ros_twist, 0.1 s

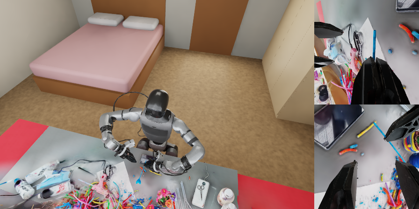R 209 -83 145, -1 71 -70, 66 54 53, 45. L 216 -10 120, -9 -81 -58, 0 58 -81, 2. Camera 664 195 1141, -67 -20 -71, -28 96 0

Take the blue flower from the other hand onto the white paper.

right_twist: {linear: {x: 0.040, y: 0.011, z: 0.006}, angular: {x: 0.02, y: -0.26, z: 0.11}}
right_gripper: {position: 0.045}
left_twist: {linear: {x: 0.000, y: 0.000, z: 0.000}, angular: {x: -0.02, y: 0.01, z: 0.01}}
left_gripper: {position: 0.000}
